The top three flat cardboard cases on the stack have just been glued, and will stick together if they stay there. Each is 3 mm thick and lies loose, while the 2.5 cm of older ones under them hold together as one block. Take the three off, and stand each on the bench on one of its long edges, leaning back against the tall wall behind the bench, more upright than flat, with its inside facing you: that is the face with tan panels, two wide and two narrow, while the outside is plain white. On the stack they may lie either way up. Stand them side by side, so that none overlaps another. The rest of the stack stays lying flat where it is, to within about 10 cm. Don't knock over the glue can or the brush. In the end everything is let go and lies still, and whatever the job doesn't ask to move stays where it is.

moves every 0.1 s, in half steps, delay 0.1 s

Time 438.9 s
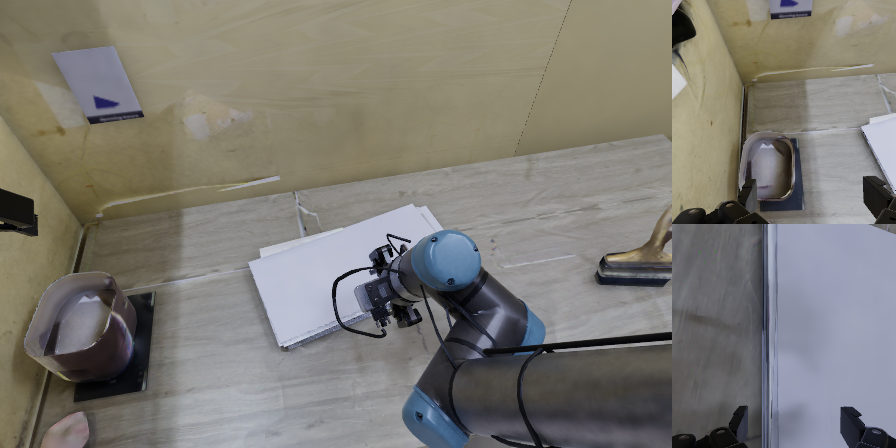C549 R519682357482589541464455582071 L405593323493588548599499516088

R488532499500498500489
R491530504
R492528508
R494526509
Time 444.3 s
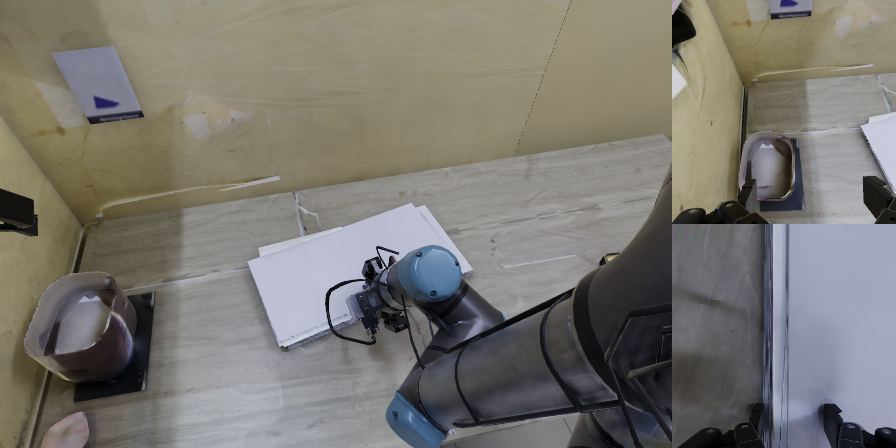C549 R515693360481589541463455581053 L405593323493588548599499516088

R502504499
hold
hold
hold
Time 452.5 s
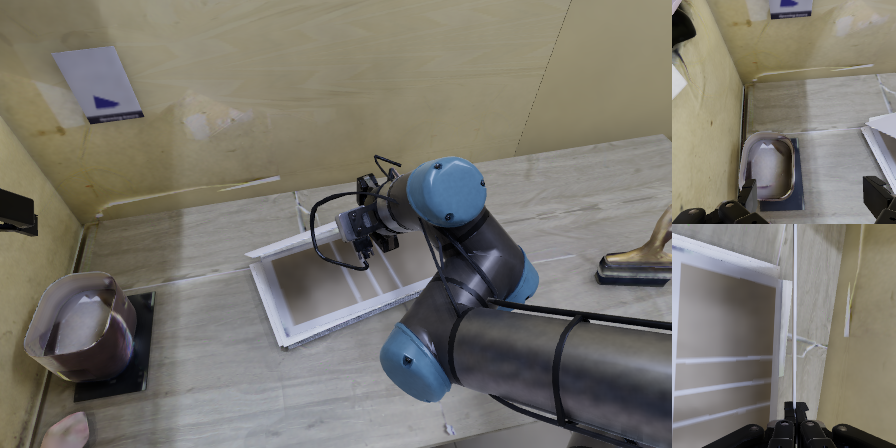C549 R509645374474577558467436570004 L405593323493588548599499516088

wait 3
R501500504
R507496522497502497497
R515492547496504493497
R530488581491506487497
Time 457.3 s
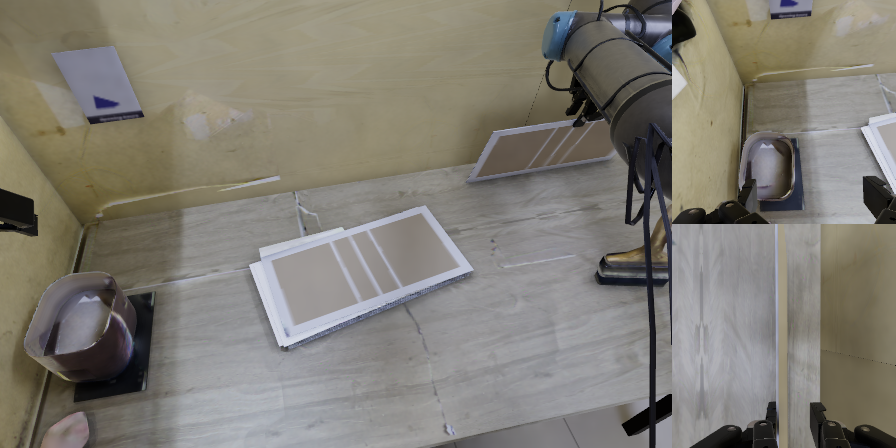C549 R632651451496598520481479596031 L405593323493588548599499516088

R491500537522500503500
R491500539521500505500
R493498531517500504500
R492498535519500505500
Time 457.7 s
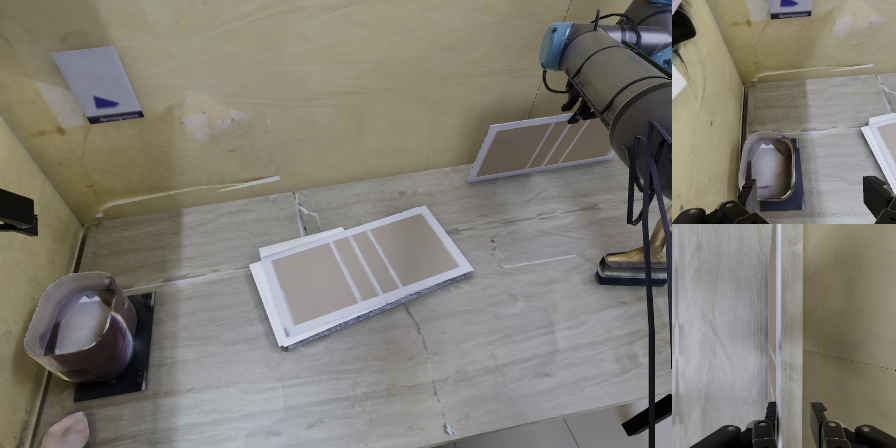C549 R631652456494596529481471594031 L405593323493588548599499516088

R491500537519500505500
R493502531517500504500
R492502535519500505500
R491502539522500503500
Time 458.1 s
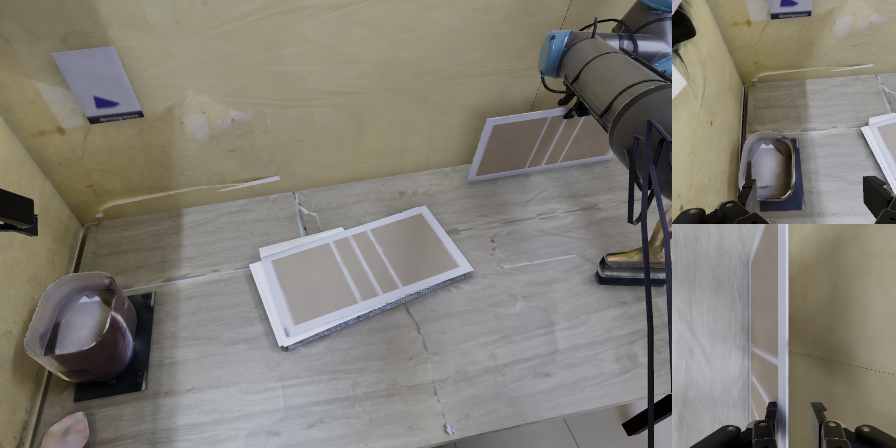C549 R630651460492593536481463591031 L405593323493588548599499516088

R493502531518500502500
R493502531514502503500
R493502529508502502500
R494494525
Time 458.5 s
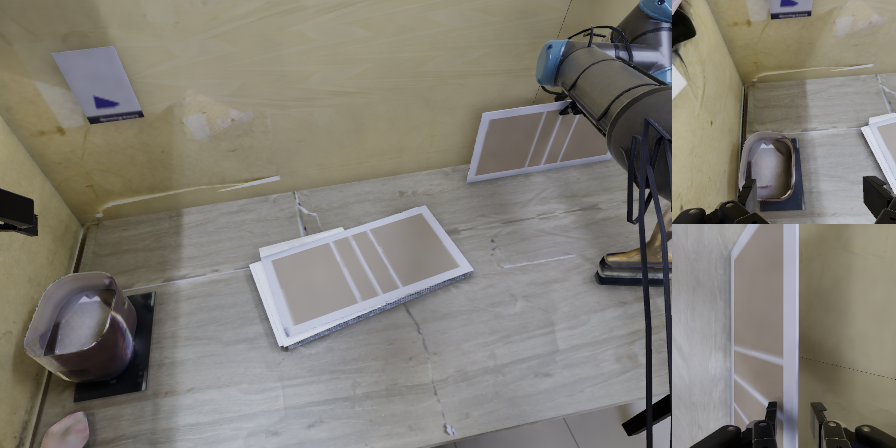C549 R629651464491590543482456588031 L405593323493588548599499516088

R494484523
R494472515
R496464509
R499460498500500500515
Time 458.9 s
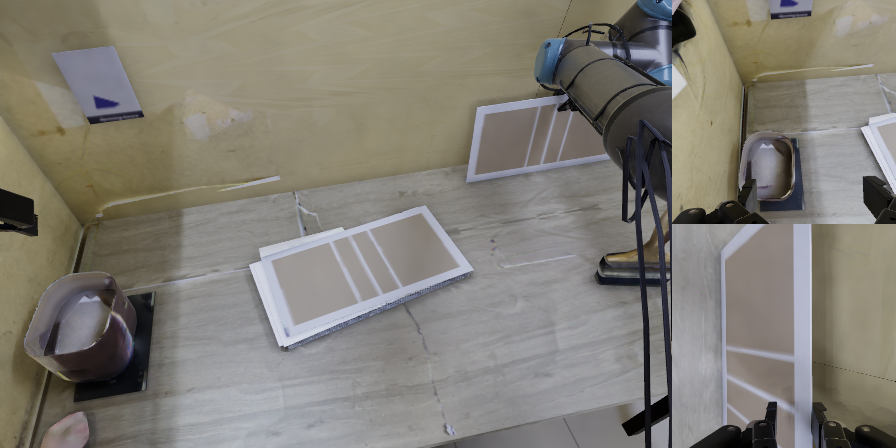C549 R629650467491589544483455588031 L405593323493588548599499516088

R500458490500500500515
R499462487500500500515
R502460482502500500515
R504460476502500500506
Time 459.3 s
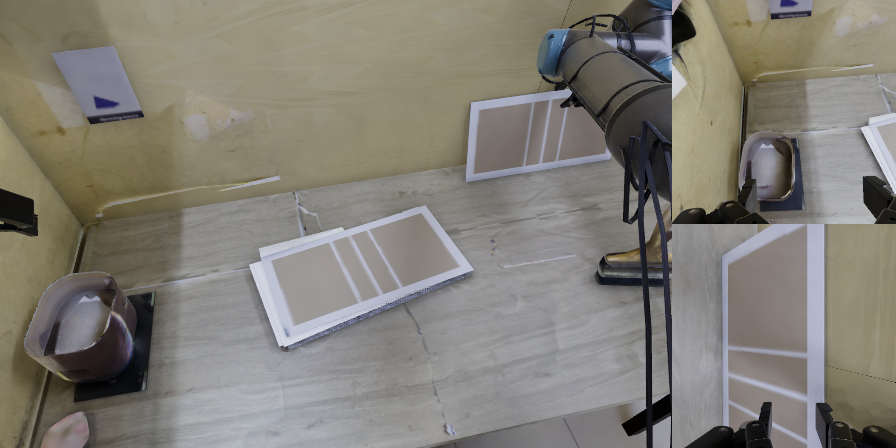C549 R629646466491589544483455588043 L405593323493588548599499516088

R503468480
R502478484
R500486490
R499492494
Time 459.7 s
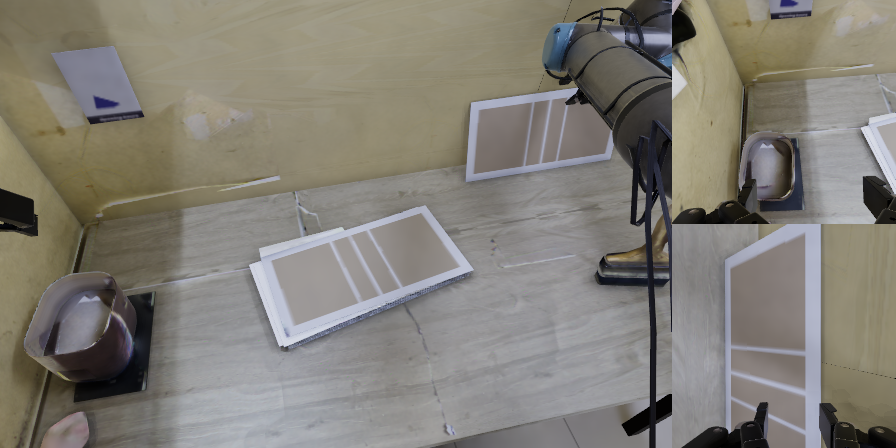C549 R629643464491589544483455588046 L405593323493588548599499516088

R499494496
R499496498
hold
hold
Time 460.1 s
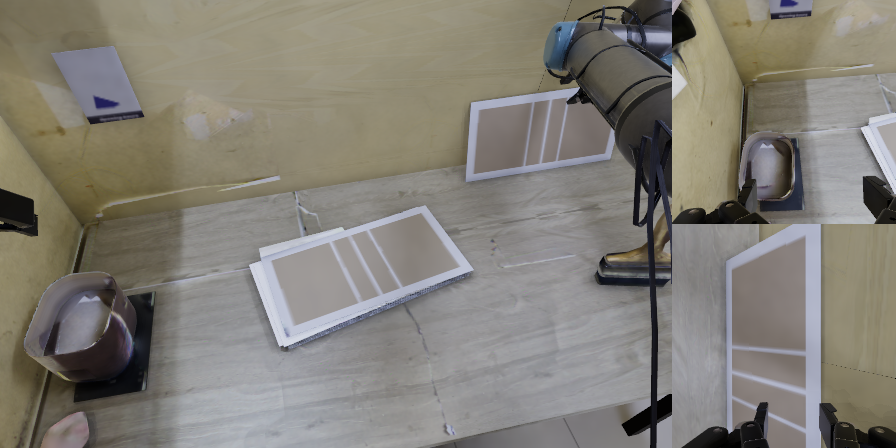C549 R629642464491589544483455587046 L405593323493588548599499516088

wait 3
R492504500
R466508498498498500500
R427516495
R378526487496496499500
R327536475496494499500
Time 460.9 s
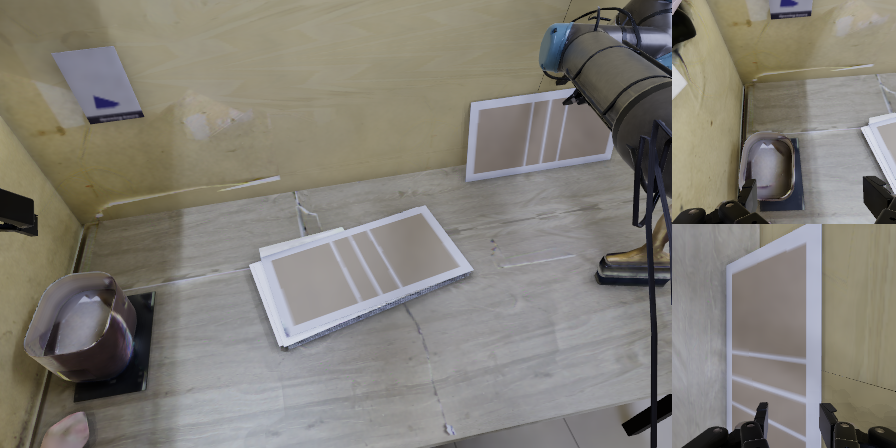C549 R626643463491589544483455588046 L405593323493588548599499516088

R281546460496494499500
R242556436496492499500
R291546444496494499500
R274552421496492499500
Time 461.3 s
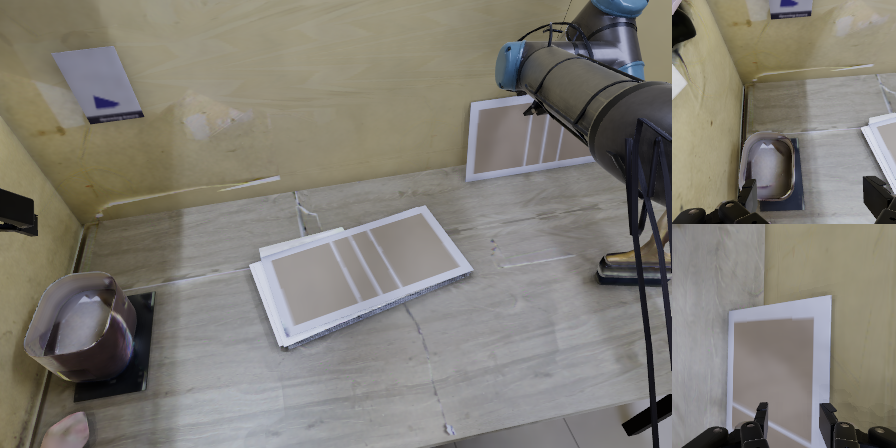C549 R602648459490590542480456588046 L405593323493588548599499516088

R258560394496492499500
R306548410498494500500
R285558378498492500500
R274564347498492500500
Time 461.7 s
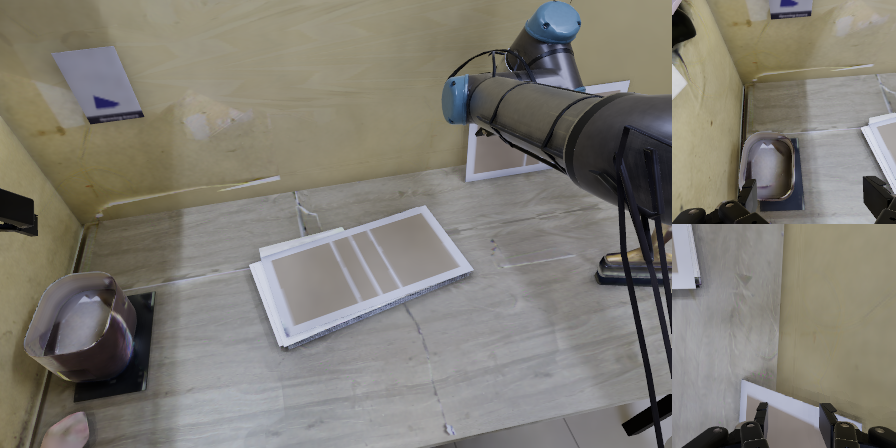C549 R575654449489591541477458588046 L405593323493588548599499516088

R319552370498492500500
R309560337498492500500
R310568308500490498500
R353554341500492498500
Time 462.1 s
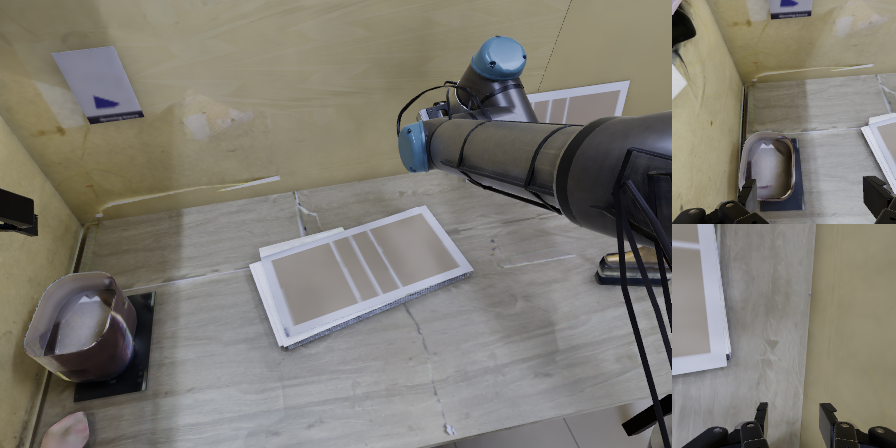C549 R550661432488591540474459587046 L405593323493588548599499516088

R354562313500492498500
R365566291502492500500
R399552330502492500500
R406558309502492500500
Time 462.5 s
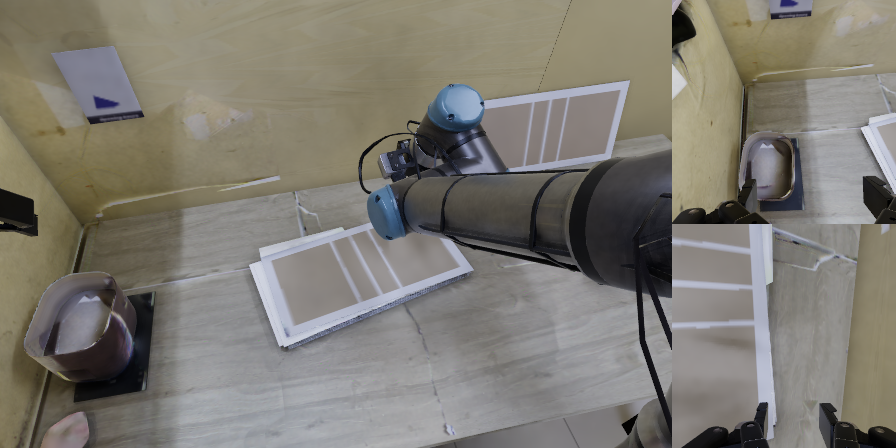C549 R532668410487591539471458586046 L405593323493588548599499516088

R423558298502492500500
R437562283504490501500
R454564279504490501500
R474560292504490501500
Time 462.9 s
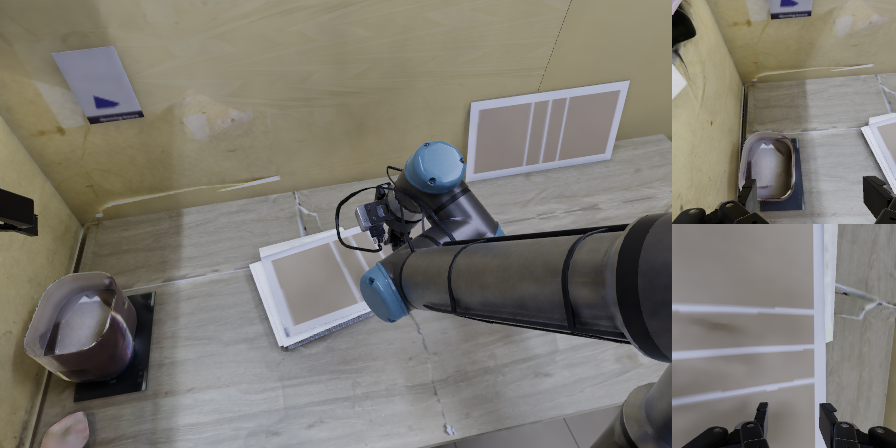C549 R521675386485590540468457585046 L405593323493588548599499516088

R491554315504492501500
R503546344503492503500
R509536377503494503500
R511526412
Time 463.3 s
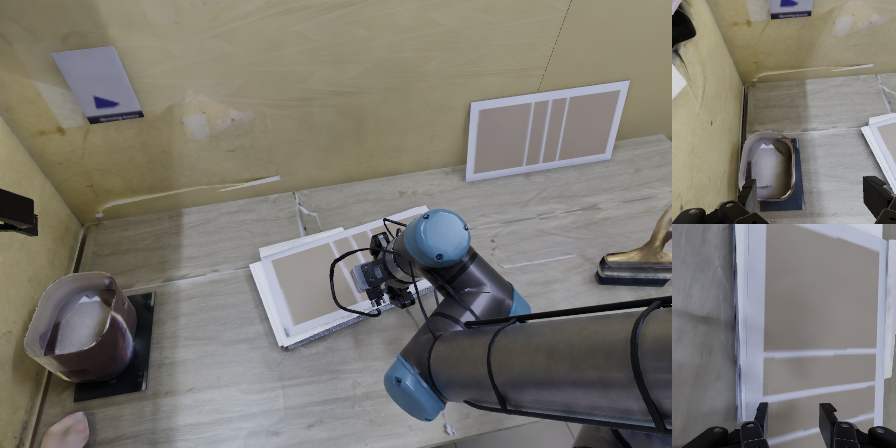C549 R519682363483590541465456583046 L405593323493588548599499516088

R509516445
R506510468
R504506484
R501502494
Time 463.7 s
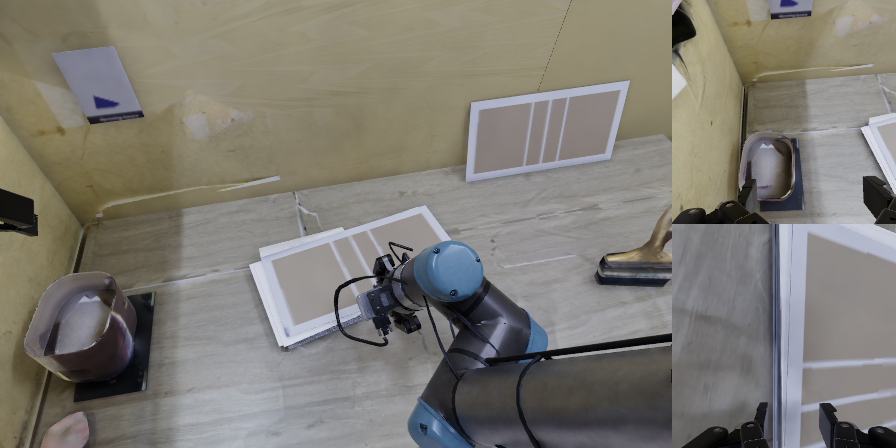C549 R520684355482589541464455582046 L405593323493588548599499516088

hold
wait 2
R501510506
R501520513500502500500
R502530519
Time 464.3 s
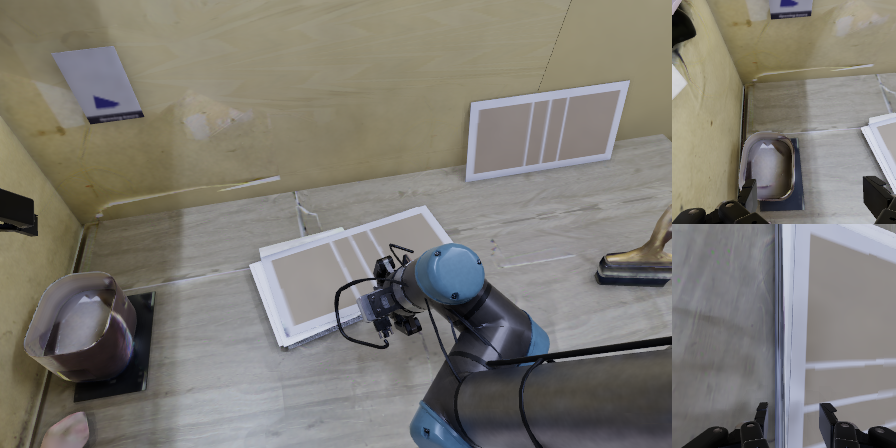C549 R520684355482589542464455582046 L405593323493588548599499516088

R503536523500504500500
R502538527500506500500
R502538527
R500534525
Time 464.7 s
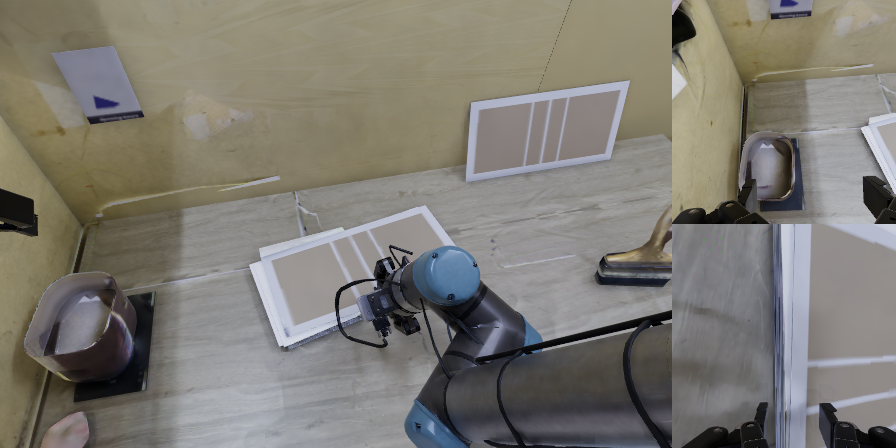C549 R520688357482589542466455582046 L405593323493588548599499516088

R499530520
R499524514
R498518510
R500514502
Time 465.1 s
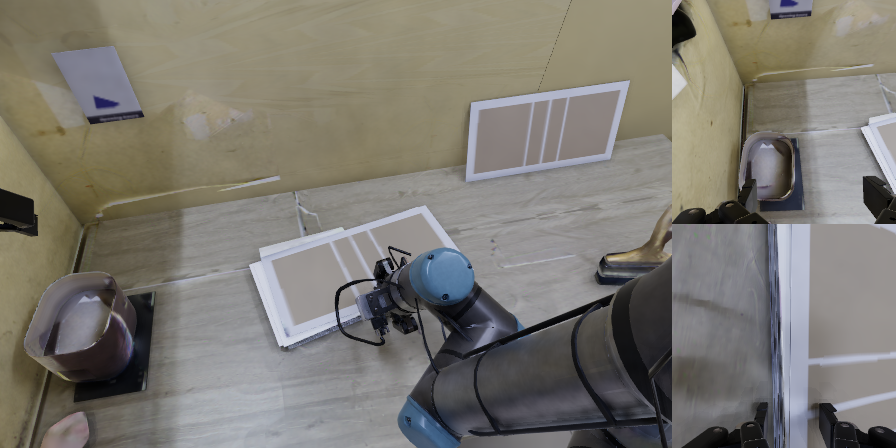C549 R520692359483589542467455583046 L405593323493588548599499516088

R501510496
R505506487
R510504478
R511504472
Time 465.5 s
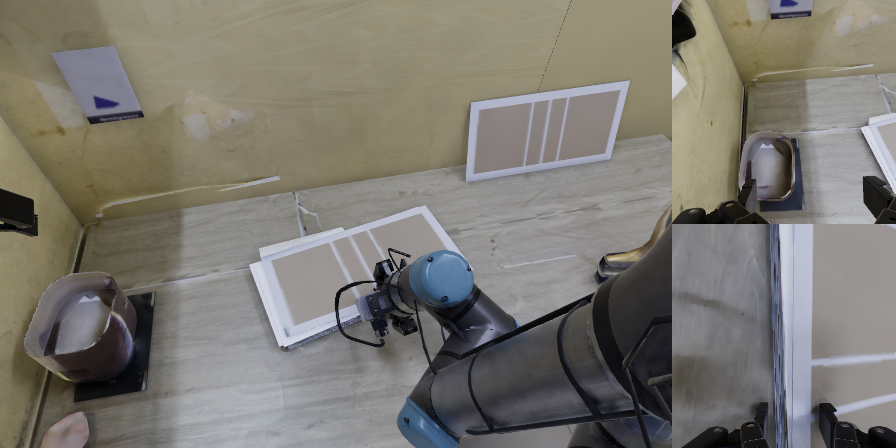C549 R521693359483589542467455583046 L405593323493588548599499516088

R514502468
R514502466
R514500466
R511500472
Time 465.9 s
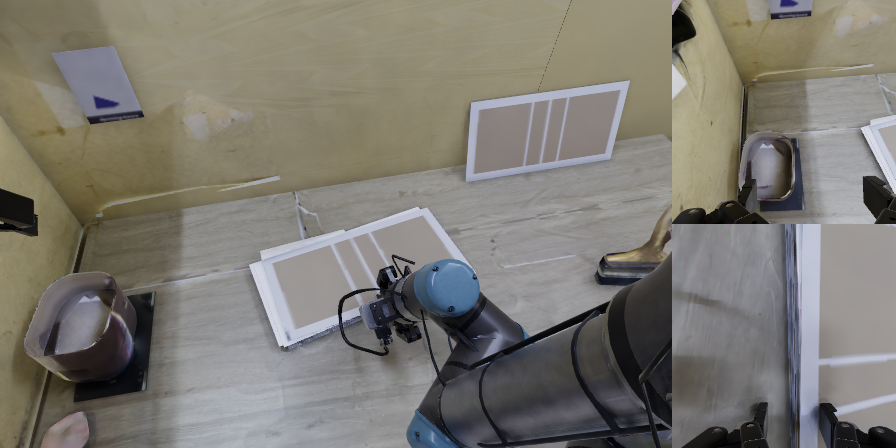C549 R522694355483589542467455583046 L405593323493588548599499516088

R509500480
R505492487
R504484493
R500482498506500501493
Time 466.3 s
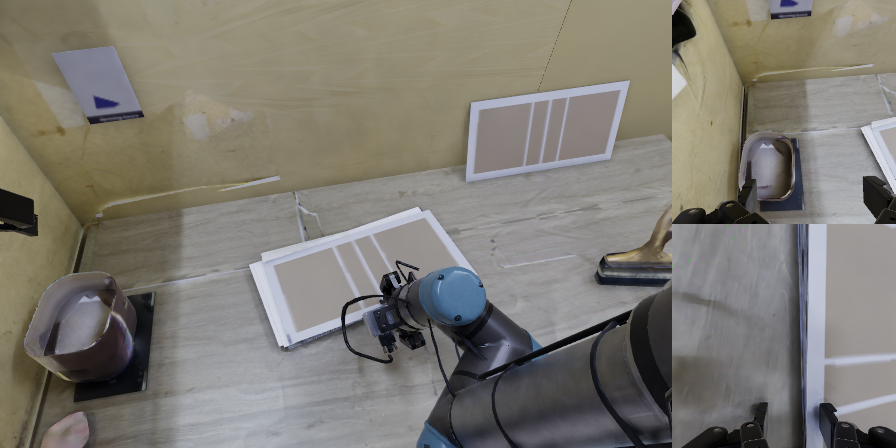C549 R523693353483589542467455583046 L405593323493588548599499516088

R500482502511500505493
R496488507521500507487
R495492513526500510487
R490500522532500512491
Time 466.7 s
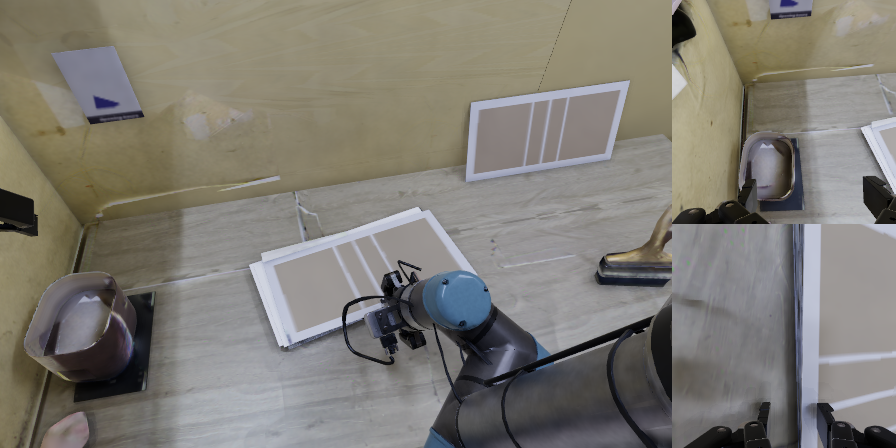C549 R523691353481587546467450581041 L405593323493588548599499516088

R489506530536500515494
R489508530528500511500
R489510528519500509500
R493506519511500505467
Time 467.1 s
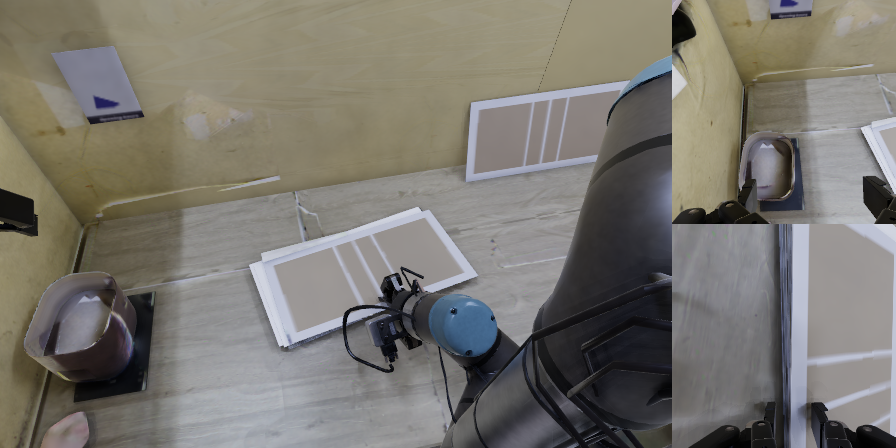C549 R522692356477579557470439573033 L405593323493588548599499516088

R497504512506500501467
R498502508502500500467
R499500504
R500494502500500500477
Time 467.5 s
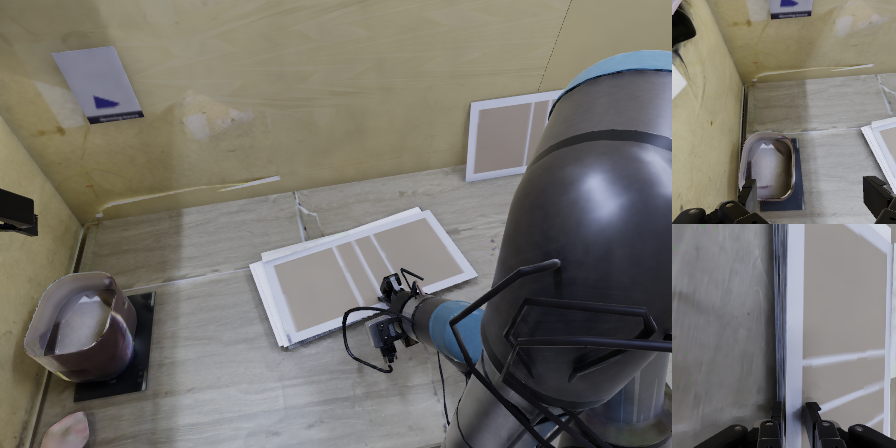C549 R521692357476577559471436571023 L405593323493588548599499516088

R500490500500500500479
R500478498500500500479
R500468498500500500479
R500466498
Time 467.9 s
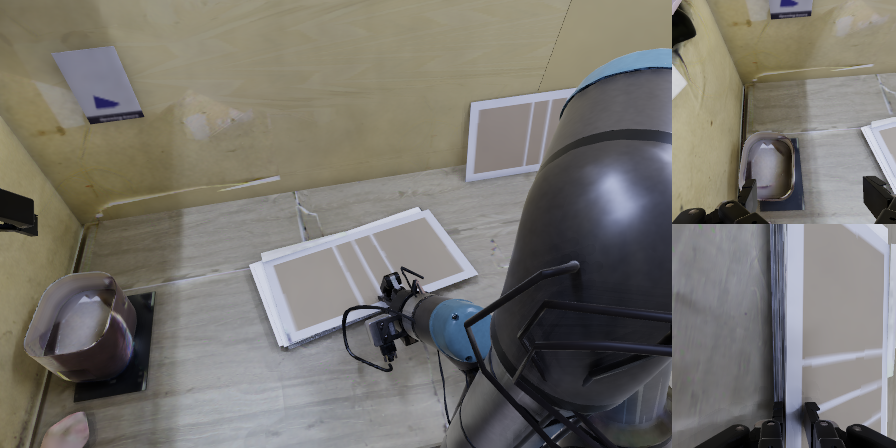C549 R521691358476577560471436571021 L405593323493588548599499516088

R500460500
R500458502500500500481
R499454506500500500481
R496452507500500500482
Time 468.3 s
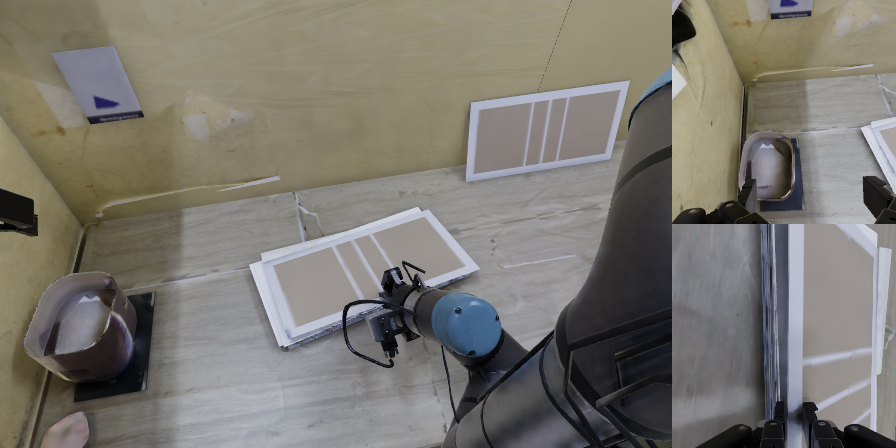C549 R521686358476577560471436571018 L405593323493588548599499516088

R496450507500500500483
R497454505500500500484
R496454507500500500485
R495456511
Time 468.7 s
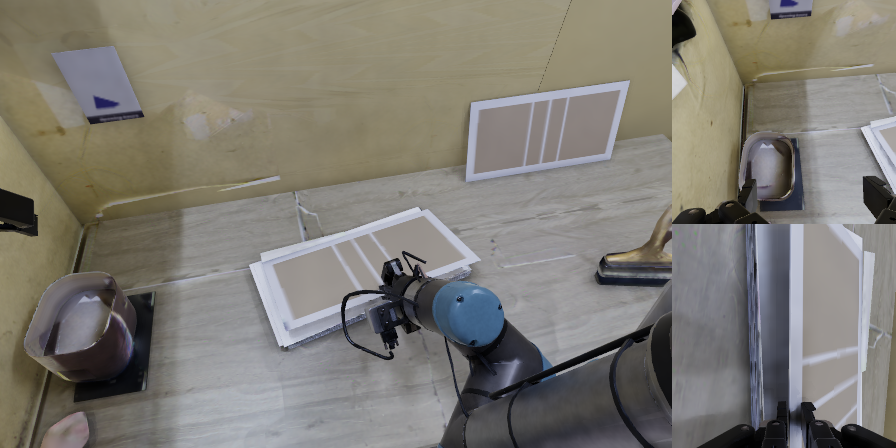C549 R521681358476577560471436571015 L405593323493588548599499516088

R495454513
R494454515
R494452515
R494452515
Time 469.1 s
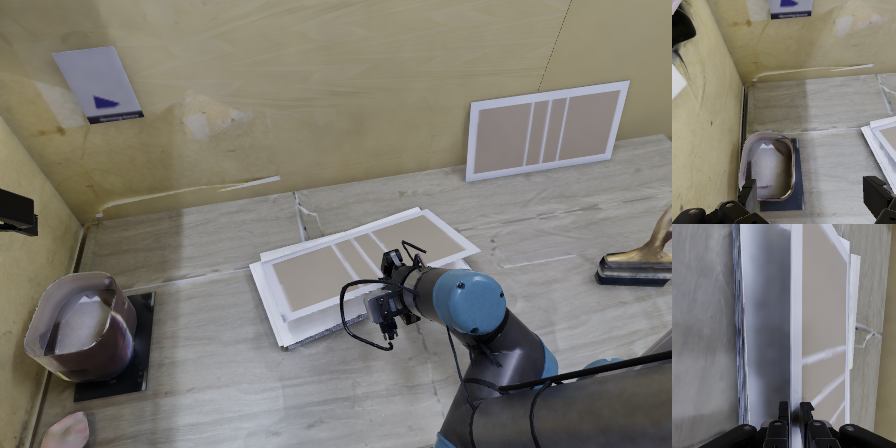C549 R520676359476577560471436571012 L405593323493588548599499516088

R492452517
R491454520
R490454522
R490456524
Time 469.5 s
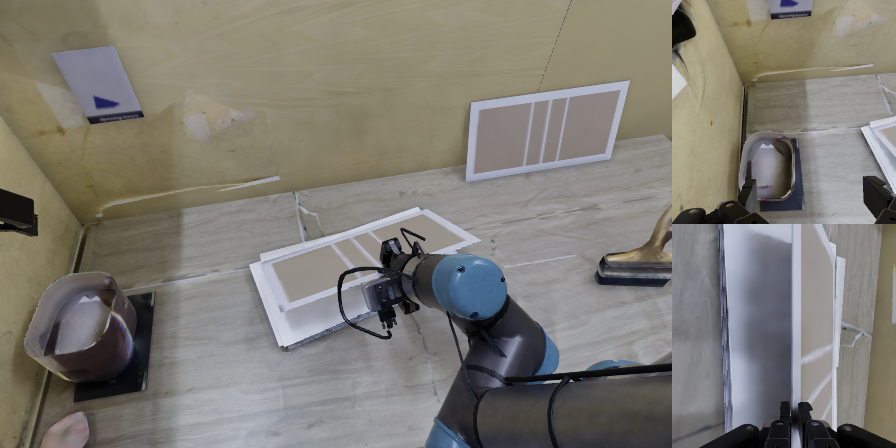C549 R520670362476577560471436571010 L405593323493588548599499516088

R490456524
R490456524
R490458526
R489458528
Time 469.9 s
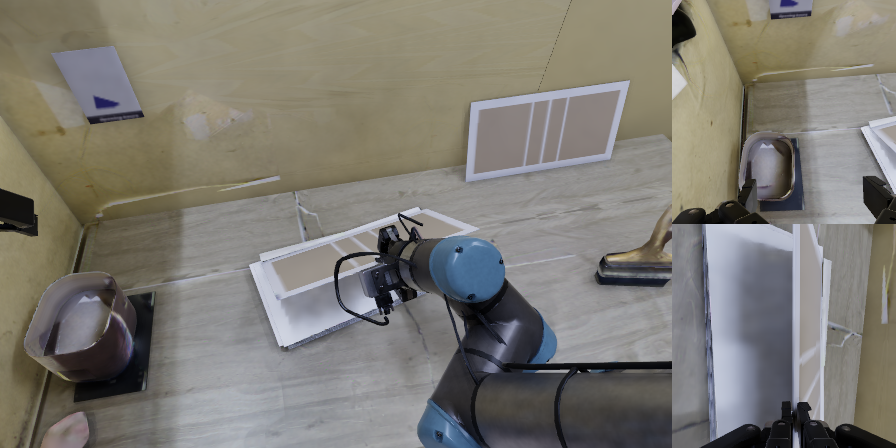C549 R518665364476577560471436571008 L405593323493588548599499516088

R489460528
R489460530
R489460530
R488460532
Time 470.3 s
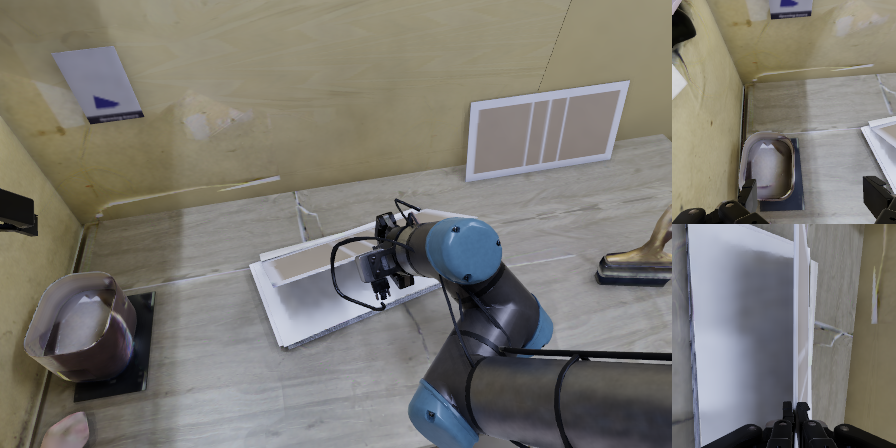C549 R517660368476577560471436571006 L405593323493588548599499516088

R490470524
R491468519496500499495
R494464515493500496495
R495458513489500495496
